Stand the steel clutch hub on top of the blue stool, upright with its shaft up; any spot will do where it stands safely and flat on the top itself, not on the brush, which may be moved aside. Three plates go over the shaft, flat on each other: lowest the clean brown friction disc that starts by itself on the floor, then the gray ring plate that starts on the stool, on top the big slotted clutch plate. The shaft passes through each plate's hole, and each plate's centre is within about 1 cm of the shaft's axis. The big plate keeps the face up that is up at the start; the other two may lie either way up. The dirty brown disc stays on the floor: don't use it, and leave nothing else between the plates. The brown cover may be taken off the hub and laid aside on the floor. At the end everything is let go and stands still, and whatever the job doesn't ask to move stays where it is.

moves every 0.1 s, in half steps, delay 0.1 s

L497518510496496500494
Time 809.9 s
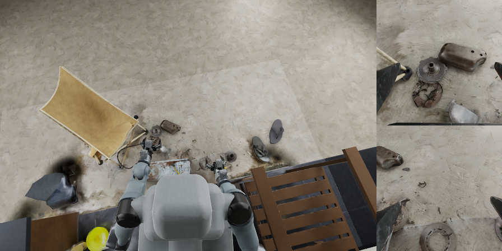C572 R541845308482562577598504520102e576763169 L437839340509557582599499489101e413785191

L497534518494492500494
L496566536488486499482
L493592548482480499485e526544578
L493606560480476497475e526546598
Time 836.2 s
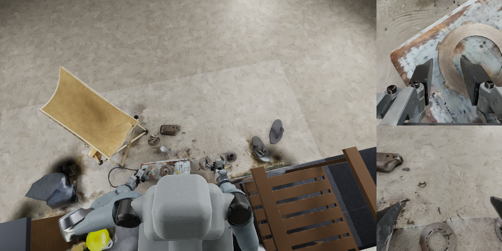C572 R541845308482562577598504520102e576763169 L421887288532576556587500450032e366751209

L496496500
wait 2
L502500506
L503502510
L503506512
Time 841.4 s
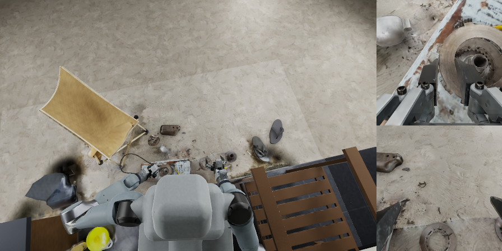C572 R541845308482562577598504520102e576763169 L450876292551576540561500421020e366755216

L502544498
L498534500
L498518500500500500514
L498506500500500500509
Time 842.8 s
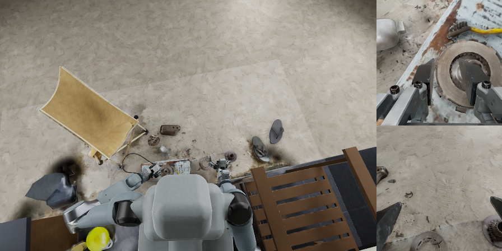C572 R551841311495557582600503504102e571763167 L454876292551577538560500420028e368758217

R537484514508516500500 L615500529500512498507
R525488511506512500500 L628508533500514498507
R516496505502508500500 L634510536500514498509
R506500502e529498510 L630512536500514500506
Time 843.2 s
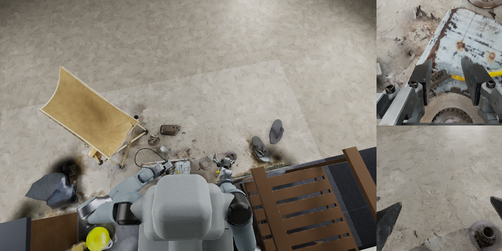C572 R558838314504553585600503493102e572763168 L477877298555577533552500414035e378771222

Re539494512 L632512536500516498508
L630514536500516498505
L624526535502514502507e595562556
L624534533502514502505e601556558
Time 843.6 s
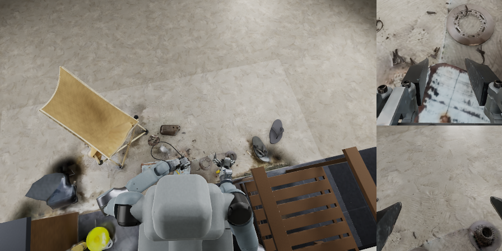C572 R559838314505553585600504492102e576763169 L505880304559576527542500409043e394786233

Re520496507 L607556524498514500500
Re524496507 L585576525498512502500
L547574517500508504500
L526556507500506502500
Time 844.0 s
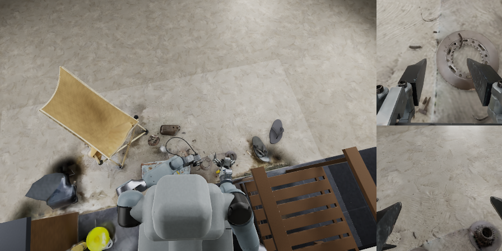C572 R559838314505553585600503492102e578763170 L527890310562575522533500405047e413795244

L502534502
L498512502
hold
hold
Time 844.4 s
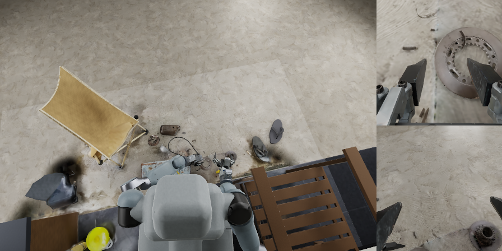C572 R559838314505553585600504492102e578763170 L529895310562576520531500405047e418796247

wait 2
L508510502
L512520503
L510524503
L502524504
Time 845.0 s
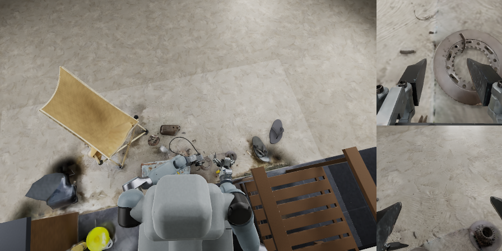C572 R559838314505553585600504492102e578762170 L531898310562576520531500405047e420796248

L500518504
L498516502
L498518502
L496522502e505498516
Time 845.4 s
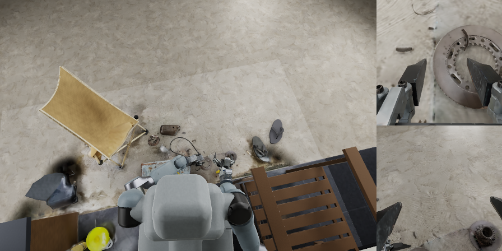C572 R559838314505553585600504492102e578762170 L531901311562576520531500405047e423797249

L496522502e505498518
L492518500
L494510498
L492510496
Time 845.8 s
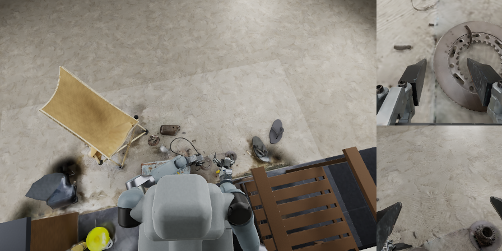C572 R559838314505553585600504492102e578762170 L532904311563575520530500405047e424796251

L492508496
L492508496
L492508496
L492508496498500502465
L492508496498500502465
L490510495498500504475
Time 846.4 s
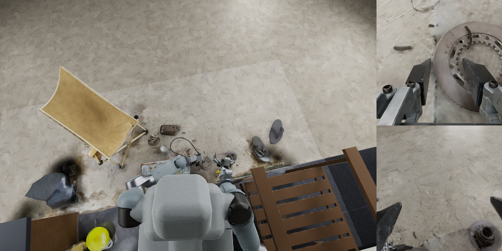C572 R559838314505553585600504492102e578762170 L532903311563575520530500405033e424796251

L492510496500500504483
L492508496500500502483
L490508495500498502483
L490508495
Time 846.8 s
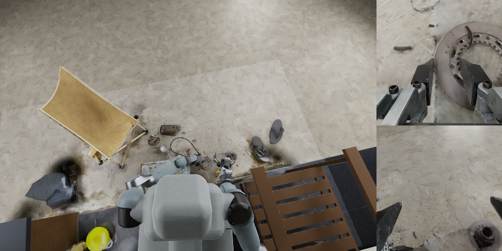C572 R559838314505553585600504492102e578762170 L532903311562575520530500405030e424796251

L492508496
L492508496
L492508496
L500500500500500500490
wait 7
L500482500
L500462500
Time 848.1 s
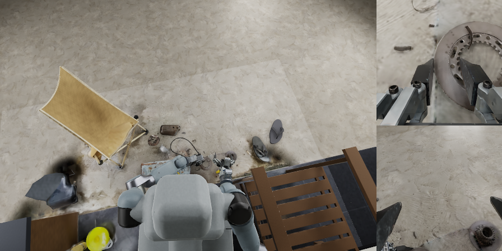C572 R559838314505553585600504492102e578762170 L532903311562576521531501405030e423796251

L502420502
L506390502500498496490
L496374502502496494490
L484372497502494494490
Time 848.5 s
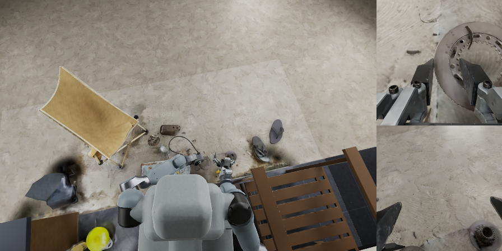C572 R559838314505553585600504492102e578762170 L529889311560577521532500405030e414794248

L439412488502494496490
L409444483502494496490
L383476477500494500490
L389478478500494498490
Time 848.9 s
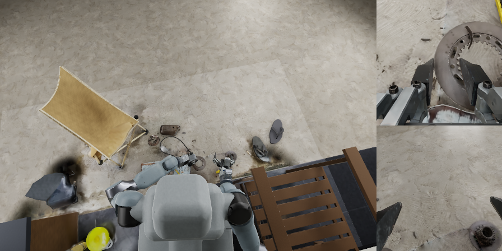C572 R559838314505553585600504492102e578762170 L513875308560577524536501407030e398788241

L387482477500494498490
L385486475500494498490
L383486477500494498490
L383486477500494500490
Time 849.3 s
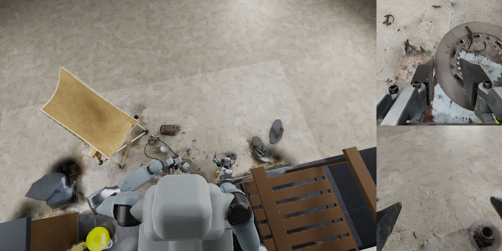C572 R559838314505553585600504492102e578762170 L488873303559576526540500408030e381776232

L381486477500494500490
L383488475502492500490
L387494477502494500490
L397498476500496500490
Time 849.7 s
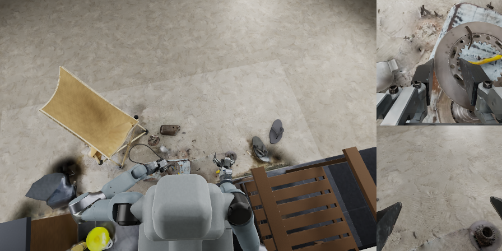C572 R559838314505553585600504492102e578762170 L463872298558576529545501410030e368760226

L421504487498496500490
L446506491498496500490
L478500499
L494500502
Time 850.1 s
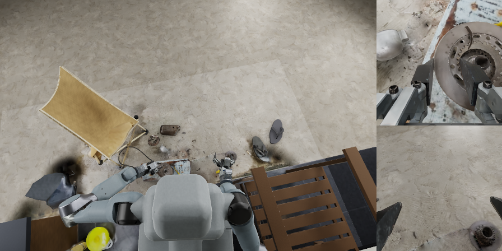C572 R559838314505553585600504492102e578762170 L449873295557577530547500412030e363751224

L504496504
L504496504
L504494504
L504494504
L504496502
hold
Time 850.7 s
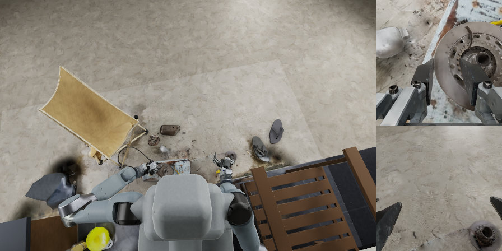C572 R559838314505553585600504492102e578762170 L449873295557577530547500412030e363751224

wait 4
L512514497
L523528491
L521544489500500500490
L510554493
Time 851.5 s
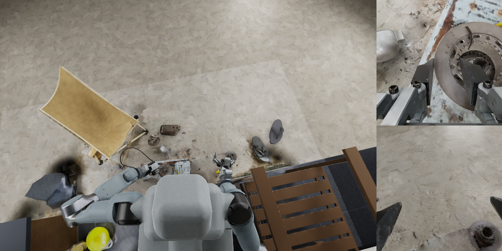C572 R559838314505553585600504492102e578762170 L452876294557576530547500412030e365755223

L500546498
L496534500
L496518502500500502514
L500510498500500500509
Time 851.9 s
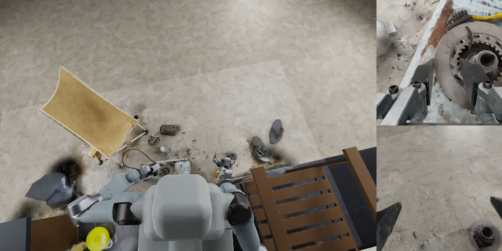C572 R559838314505553585600504492102e578762170 L453883294557576531547500412030e368760223

L500504498500500500506
L498504498
L498504498
L498504496
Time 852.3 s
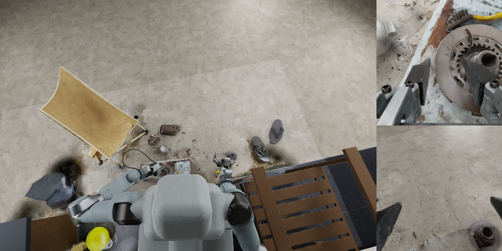C572 R559838314505553585600504492102e578762170 L453884294557576531547500412038e369761223

hold
hold
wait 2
L500480500
L500460500
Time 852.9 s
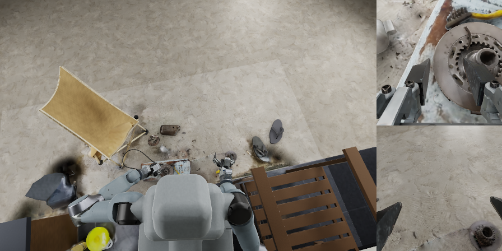C572 R559838314505553585600504492102e578762170 L453883293557576531547500412038e368760223

L499436510502500500508
L497424516502500500508
L489428543502502498540
L482440567500502498539
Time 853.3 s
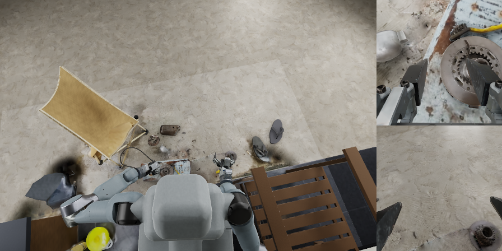C572 R559838314505553585600504492102e578762170 L451872295556577531547500412050e364753224

L478456569502500500540
L483468553504500500526
L493484522500500500515
L495494510500500500506
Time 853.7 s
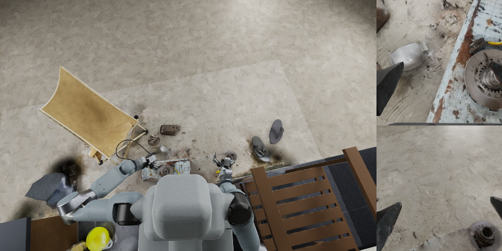C572 R559838314505553585600504492102e578762170 L448865306557576531547501412097e362750227

hold
hold
hold
hold
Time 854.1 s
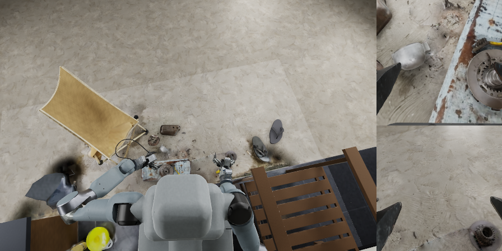C572 R559838314505553585600504492102e578762170 L448864306557576531547500412100e362750227

hold
hold
hold
hold
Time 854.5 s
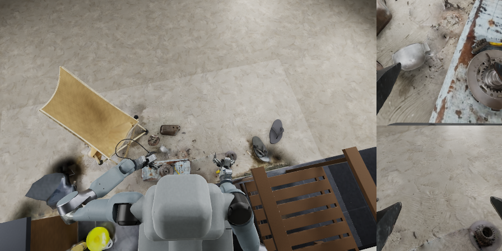C572 R559838314505553585600504492102e578762170 L448864307557576531547500412100e362750227

hold
hold
hold
hold
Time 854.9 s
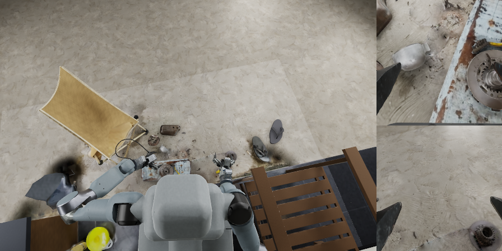C572 R559838314505553585600504492102e578762170 L448864307557576531547501412100e362750227

hold
hold
hold
hold
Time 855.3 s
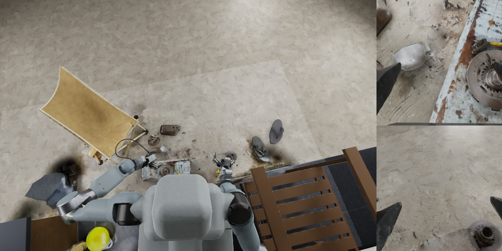C572 R559838314505553585600504492102e578762170 L448864307557576531547501412100e362750227

done
